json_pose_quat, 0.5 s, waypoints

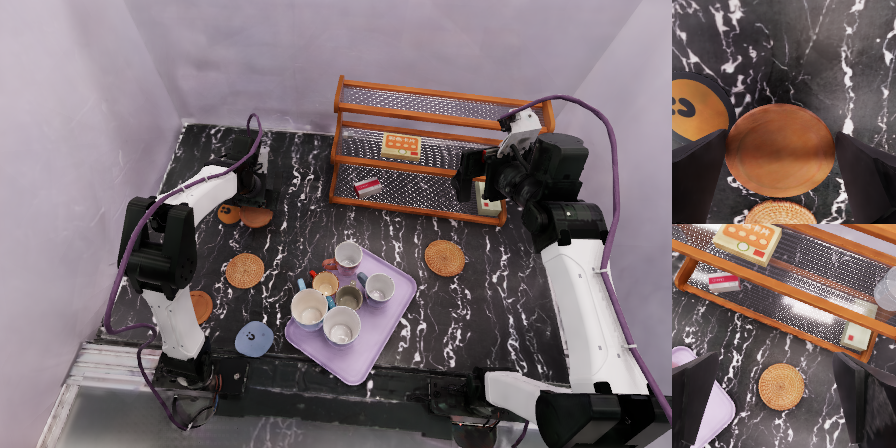R 379 -244 323, 84 29 -46, 32 -95 0, 90. L 431 254 65, 46 0 -89, -3 -100 -2, 87. Camera -93 7 893, 50 3 -86, 9 -100 1
{"right": {"position": [0.379, -0.244, 0.323], "rotation": [0.085, -0.842, -0.138, -0.514], "gripper": 0.090}, "left": {"position": [0.431, 0.254, 0.065], "rotation": [0.004, -0.971, 0.018, -0.239], "gripper": 0.087}}

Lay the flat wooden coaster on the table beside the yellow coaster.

{"right": {"position": [0.380, -0.244, 0.323]}, "left": {"position": [0.513, 0.374, 0.060], "rotation": [0.016, -0.973, -0.063, -0.222], "gripper": 0.077}}
